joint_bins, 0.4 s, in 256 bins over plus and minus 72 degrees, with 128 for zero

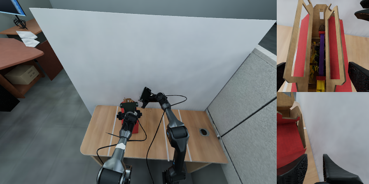R joints 14 114 -100 43 48 -85, 481 88 213, 43 65 -63, 90 -28 32, 25. L joints -12 68 -59 19 50 -28, 318 160 231, 62 14 -77, 21 -98 -1, 98. Camera -120 79 924, 69 3 -72, 8 -100 3

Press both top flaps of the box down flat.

128 128 128 128 128 128 68 129 130 130 129 123 127 252
